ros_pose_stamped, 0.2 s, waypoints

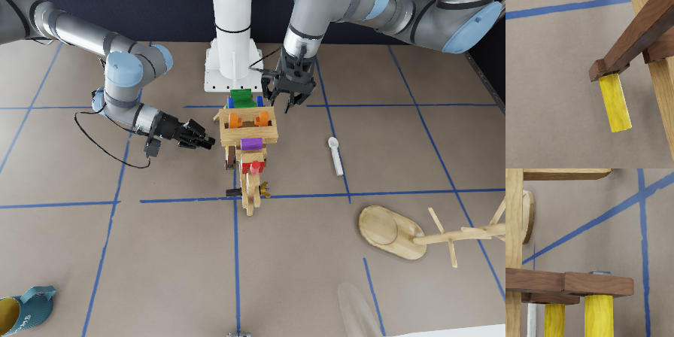R 435 -87 93, 19 88 -44, -2 -45 -90, 34. L 396 130 220, 8 -11 -99, -19 -98 9, 42. Camera 807 5 703, -41 7 -91, 6 100 5
right_pose: {position: {x: 0.4352, y: -0.0865, z: 0.0929}, orientation: {x: -0.847, y: 0.061, z: -0.076, w: 0.523}}
right_gripper: {position: 0.0336}
left_pose: {position: {x: 0.3956, y: 0.1298, z: 0.2201}, orientation: {x: 0.993, y: -0.095, z: 0.045, w: 0.049}}
left_gripper: {position: 0.0419}

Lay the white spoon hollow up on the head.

right_gripper: {position: 0.0338}
left_pose: {position: {x: 0.4049, y: 0.2483, z: 0.1728}, orientation: {x: 0.998, y: -0.052, z: 0.023, w: 0.022}}
